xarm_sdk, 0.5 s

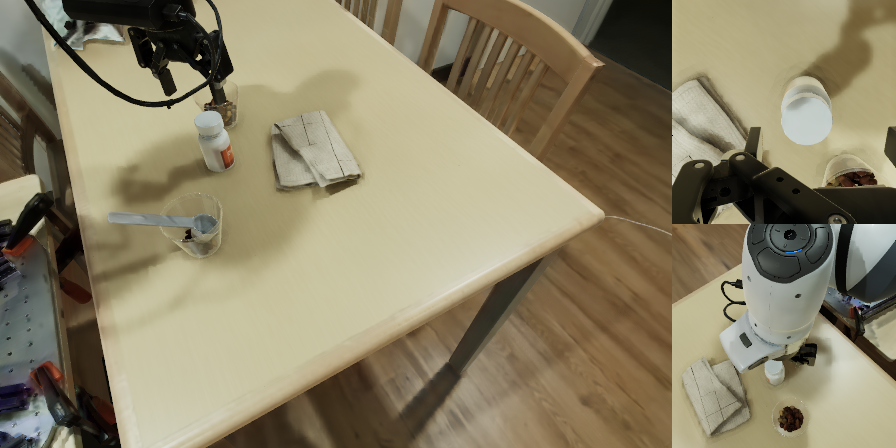R 440 149 132, 0 -9 -100, -62 78 -7, 88. Camera 362 -431 495, 31 54 -78, 87 -50 0
arm.set_servo_cartesian([439.6, 148.5, 132.3, -175.8, -3.2, -141.5])
arm.set_gripper_position(850)

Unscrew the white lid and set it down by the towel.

arm.set_servo_cartesian([443.7, 141.5, 142.5, -179.9, -0.2, -144.8])
arm.set_gripper_position(847)
